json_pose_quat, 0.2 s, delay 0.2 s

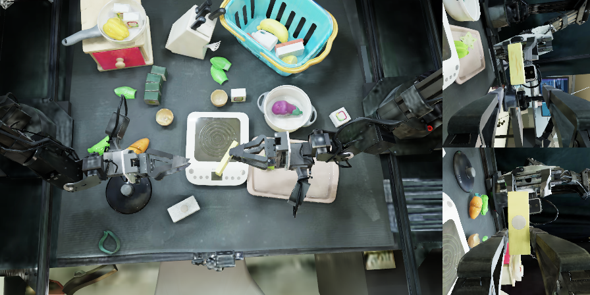R -105 -31 171, -2 99 -11, 7 11 99, 23. L -119 72 182, 11 -99 -4, -9 -5 99, 47. Camera -263 3 881, 24 -1 -97, -6 -100 -1
{"right": {"position": [-0.105, -0.031, 0.171], "rotation": [0.034, -0.020, -0.743, -0.668], "gripper": 0.023}, "left": {"position": [-0.119, 0.072, 0.182], "rotation": [0.688, 0.723, 0.004, 0.069], "gripper": 0.047}}

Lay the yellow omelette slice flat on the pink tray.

{"right": {"position": [-0.090, -0.029, 0.174], "rotation": [0.002, -0.001, -0.713, -0.701], "gripper": 0.000}, "left": {"position": [-0.106, 0.065, 0.178], "rotation": [0.704, 0.707, 0.039, 0.050], "gripper": 0.046}}
